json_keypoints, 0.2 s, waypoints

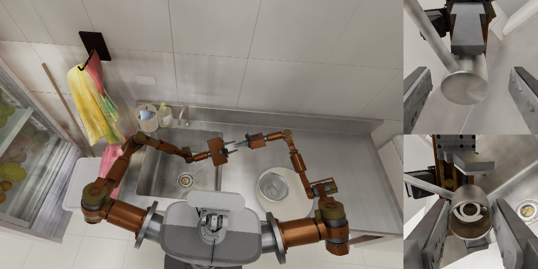R 508 -145 528, -16 93 -34, 73 -12 -67, 23. L 504 -124 518, 34 -93 15, -66 -35 -67, 45. Camera -187 35 1641, 56 3 -83, 9 -100 2
{"right": {"points": [527.0, -256.3, 568.6, 492.0, -142.6, 541.9, 523.7, -147.8, 513.1]}, "left": {"points": [462.8, -12.6, 499.6, 482.8, -135.2, 496.1, 525.5, -112.3, 539.3]}}

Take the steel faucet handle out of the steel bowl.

{"right": {"points": [526.3, -254.1, 568.0, 499.6, -141.9, 533.5, 514.3, -144.3, 520.0]}, "left": {"points": [462.7, -12.6, 499.7, 483.2, -135.0, 496.4, 525.1, -112.5, 538.9]}}
